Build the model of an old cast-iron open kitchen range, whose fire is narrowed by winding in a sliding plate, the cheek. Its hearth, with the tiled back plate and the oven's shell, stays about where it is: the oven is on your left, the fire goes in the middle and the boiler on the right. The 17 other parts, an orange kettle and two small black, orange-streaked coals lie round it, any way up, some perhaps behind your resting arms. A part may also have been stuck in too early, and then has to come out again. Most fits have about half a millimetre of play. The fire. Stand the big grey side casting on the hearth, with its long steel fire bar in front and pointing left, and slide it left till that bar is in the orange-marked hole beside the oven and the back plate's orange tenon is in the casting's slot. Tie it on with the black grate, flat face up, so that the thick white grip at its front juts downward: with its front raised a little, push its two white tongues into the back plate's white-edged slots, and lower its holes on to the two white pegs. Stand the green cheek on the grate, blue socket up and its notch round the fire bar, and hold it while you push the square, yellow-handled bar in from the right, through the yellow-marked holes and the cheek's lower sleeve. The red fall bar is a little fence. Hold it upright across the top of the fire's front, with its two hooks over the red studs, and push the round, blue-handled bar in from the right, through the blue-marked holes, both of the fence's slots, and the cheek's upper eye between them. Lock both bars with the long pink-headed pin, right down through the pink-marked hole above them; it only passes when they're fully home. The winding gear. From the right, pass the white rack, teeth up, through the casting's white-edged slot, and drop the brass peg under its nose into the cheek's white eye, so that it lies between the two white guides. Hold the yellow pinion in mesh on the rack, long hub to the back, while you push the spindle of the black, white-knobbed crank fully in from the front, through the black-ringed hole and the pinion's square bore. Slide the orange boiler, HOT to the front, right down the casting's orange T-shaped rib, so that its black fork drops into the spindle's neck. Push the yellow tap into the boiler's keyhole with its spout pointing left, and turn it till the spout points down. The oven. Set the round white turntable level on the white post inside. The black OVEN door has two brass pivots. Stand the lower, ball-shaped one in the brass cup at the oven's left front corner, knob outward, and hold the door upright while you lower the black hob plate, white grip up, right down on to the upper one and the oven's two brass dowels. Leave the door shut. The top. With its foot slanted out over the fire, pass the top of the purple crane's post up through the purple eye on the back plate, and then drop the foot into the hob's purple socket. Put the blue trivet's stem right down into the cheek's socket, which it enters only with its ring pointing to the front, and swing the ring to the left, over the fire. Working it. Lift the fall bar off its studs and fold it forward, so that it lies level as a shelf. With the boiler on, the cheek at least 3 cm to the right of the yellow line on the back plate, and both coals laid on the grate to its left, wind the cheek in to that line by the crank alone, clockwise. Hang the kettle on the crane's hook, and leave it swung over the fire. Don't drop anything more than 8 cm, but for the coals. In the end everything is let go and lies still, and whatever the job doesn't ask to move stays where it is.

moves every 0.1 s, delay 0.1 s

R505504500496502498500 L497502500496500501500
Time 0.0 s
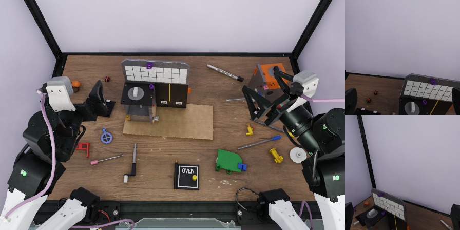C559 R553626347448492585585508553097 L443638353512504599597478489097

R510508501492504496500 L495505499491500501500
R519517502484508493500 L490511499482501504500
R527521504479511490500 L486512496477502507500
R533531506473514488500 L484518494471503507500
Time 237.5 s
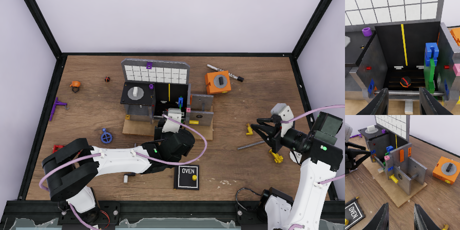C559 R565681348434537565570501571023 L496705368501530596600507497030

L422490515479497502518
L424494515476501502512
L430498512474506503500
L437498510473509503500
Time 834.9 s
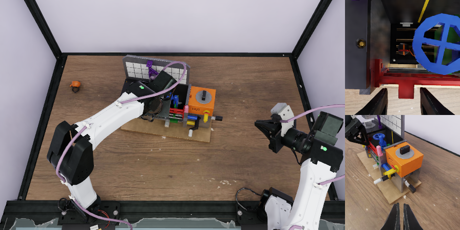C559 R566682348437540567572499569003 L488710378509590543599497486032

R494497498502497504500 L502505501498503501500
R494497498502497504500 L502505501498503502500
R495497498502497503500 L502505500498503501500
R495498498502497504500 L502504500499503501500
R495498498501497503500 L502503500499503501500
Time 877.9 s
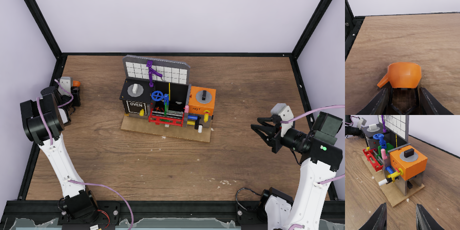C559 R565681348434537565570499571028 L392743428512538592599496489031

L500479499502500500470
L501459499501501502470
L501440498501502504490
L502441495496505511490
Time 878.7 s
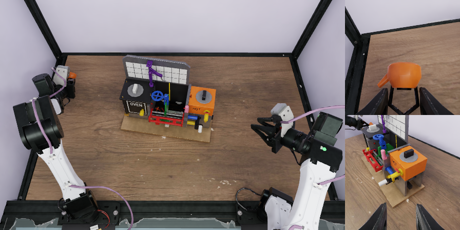C559 R565681348434537565570500571028 L392729427512546588598506483031

L508498475476516527490
L508491474476518529490
L507487473476519531490
L507490470474519531490
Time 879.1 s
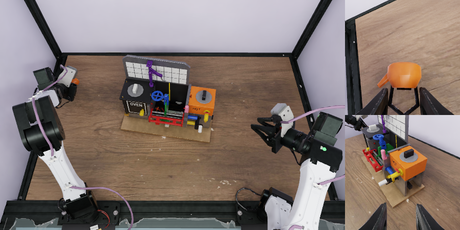C559 R565681348434537565570500571028 L394731422510568573592522467031

L506493468472519531490
L505496465471519531490
L503497464471519531490
L502497463470519531490
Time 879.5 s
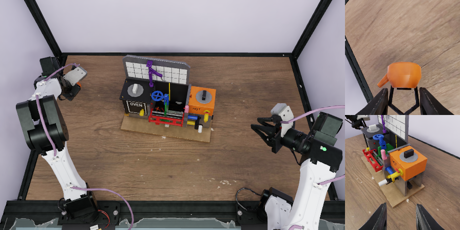C559 R565681348434537565570500571028 L396730417499585553576535445031

L500497463470519531490
L499496464470519531490
L498499464469519531490
L497502463468518531490
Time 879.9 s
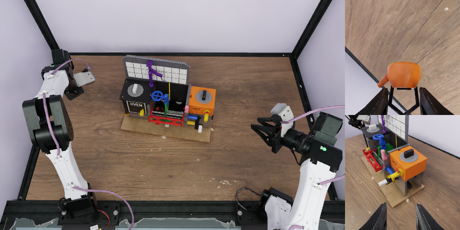C559 R565681348434537565570500571028 L398727411482592534554539425031

L497503463467518531490
L496501463467517532490
L494497464467517532490
L493497462467517532490
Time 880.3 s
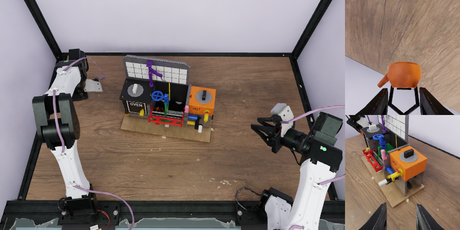C559 R565681348434537565570500571028 L401728404460590516530529409031

L492498460465518533490
L491503466470515529490
L491510470474513526490
L490519475480508518490
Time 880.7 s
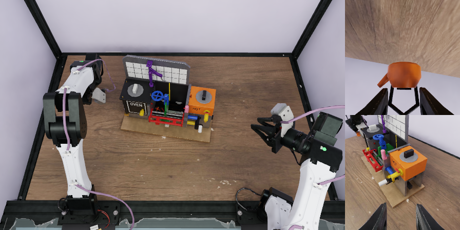C559 R565681348434537565570500571028 L402728398439579505509513401031

L489523479485505513490
L491516488491503508490
L492509492494502506490
L494503493495501505490
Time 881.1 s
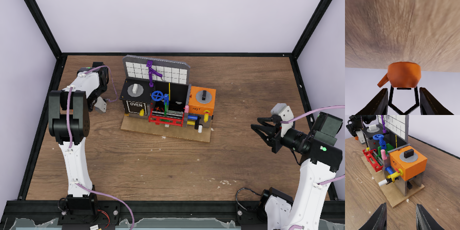C559 R565681348434537565570500571028 L401733395432573500504504400031

L494501492495501504490
L494502490494501504490
L494501490494501504490
L494501490494501504490
L494501490494501504490
L494501490494501504490
L494501490494501504490
L494501490494501504490
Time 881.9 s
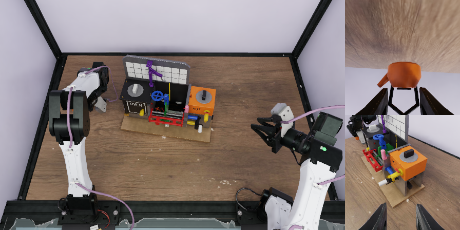C559 R565681348434537565570500571028 L400734396432573500504505400031

L495502490494501503490
L496502490494501502490
L497502492495501501490
L498502494496500501490
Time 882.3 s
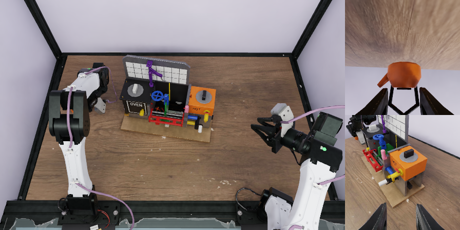C559 R565681348434537565570500571028 L400734395430571500503503400031

L498502494497500501490
L498502494497500501490
L498501494
L499501495
